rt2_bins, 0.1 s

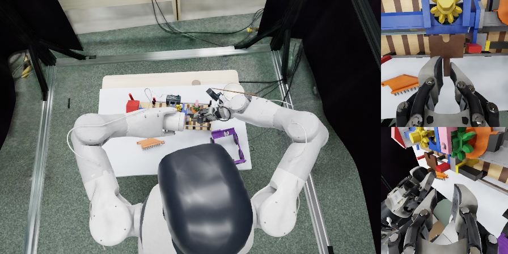R 452 -40 123, 10 78 -61, -18 -59 -79, 22. L 447 59 98, 36 -4 -93, -12 -99 -1, 10. Camera 9 16 1235, 33 -2 -94, -5 -100 0

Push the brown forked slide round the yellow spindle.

0 128 128 128 128 128 128 208 130 128 126 128 127 127 255
